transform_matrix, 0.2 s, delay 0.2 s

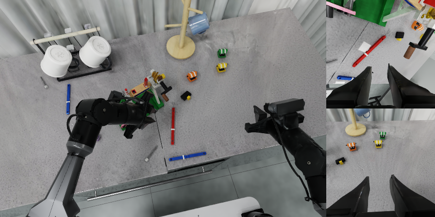R 327 -338 178, 82 0 -57, 0 -100 0, 32. L 391 -12 137, 15 -60 -78, 60 -58 56, 24. Camera 141 -2 759, 39 -7 -92, -20 -98 -1
right matrix: 0.568 0.003 0.823 0.327 0.004 -1.000 0.002 -0.338 0.823 0.002 -0.568 0.178; gripper: 0.032
left matrix: 0.789 0.596 0.151 0.391 0.551 -0.578 -0.602 -0.012 -0.271 0.558 -0.784 0.137; gripper: 0.024

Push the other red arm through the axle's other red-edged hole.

right matrix: 0.567 0.005 0.824 0.327 0.002 -1.000 0.004 -0.337 0.824 -0.001 -0.567 0.179; gripper: 0.033
left matrix: 0.925 0.330 0.187 0.368 0.379 -0.814 -0.439 -0.029 0.007 0.478 -0.879 0.115; gripper: 0.025
